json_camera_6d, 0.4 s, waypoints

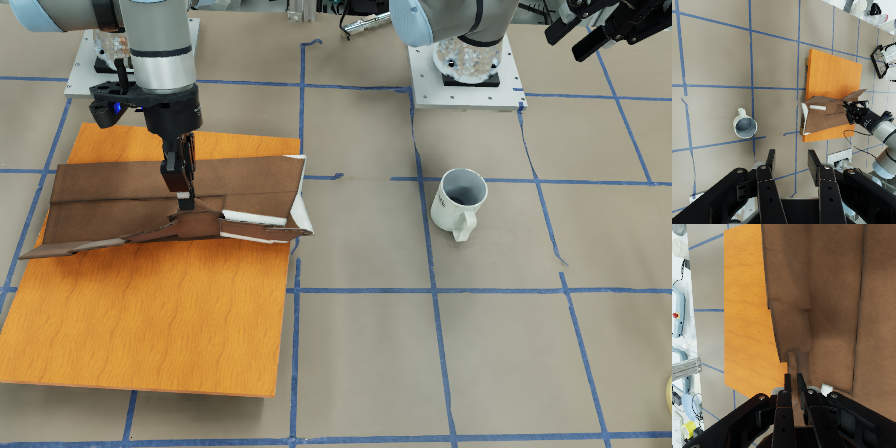R -222 -36 728, -2 85 53, -11 -52 84, 11. L 256 -201 538, -51 44 74, -86 -24 -46, 43. Camera 799, 7 -49 -87
{"right": {"position": [-0.222, -0.036, 0.728], "rotation": [-0.994, 0.042, -0.101, -0.109, -0.525, 0.844], "gripper": 0.011}, "left": {"position": [0.256, -0.201, 0.538], "rotation": [0.024, 0.869, -0.494, -0.859, -0.235, -0.455], "gripper": 0.043}}

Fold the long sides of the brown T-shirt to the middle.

{"right": {"position": [-0.225, -0.054, 0.752], "rotation": [-0.994, 0.037, -0.100, -0.107, -0.413, 0.904], "gripper": 0.000}, "left": {"position": [0.256, -0.201, 0.538], "rotation": [0.029, 0.871, -0.491, -0.859, -0.229, -0.458], "gripper": 0.043}}
